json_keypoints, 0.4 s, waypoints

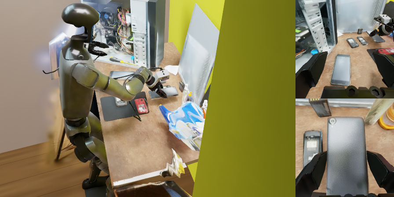R 379 -16 52, 64 -6 -77, -13 -99 -3, 66. L 165 279 177, 90 -35 -25, -35 -94 4, 82. Camera -72 -1047 917, 26 73 -63, 94 -34 -1
{"right": {"points": [303.0, -8.8, 144.0, 384.7, 27.1, 52.9, 373.8, -58.4, 50.3]}, "left": {"points": [56.3, 320.8, 207.8, 146.6, 231.2, 179.5, 182.5, 326.4, 175.4]}}

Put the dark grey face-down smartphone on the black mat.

{"right": {"points": [317.7, -2.0, 157.5, 408.4, 66.5, 103.9, 424.9, -5.7, 91.9]}, "left": {"points": [56.3, 320.8, 207.9, 146.6, 231.1, 179.7, 182.5, 326.2, 175.5]}}
